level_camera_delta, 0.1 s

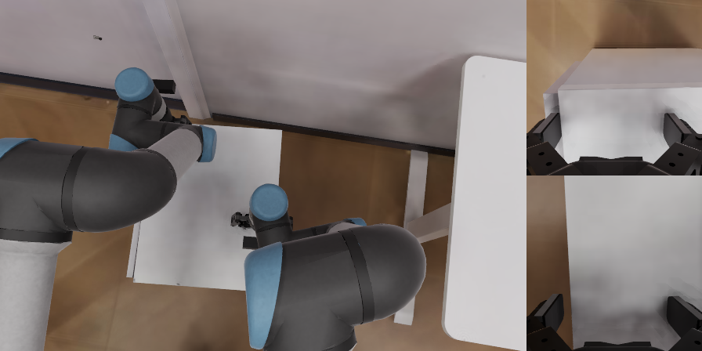R -3 1266 163, -5 100 -5, -100 -5 8, 85. L -255 1262 413, 7 100 -5, 99 -7 -7, 85. Camera 989, 0 97 23, 100 0 0

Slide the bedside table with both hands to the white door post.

R502499500500499501499 L502501498499499500500
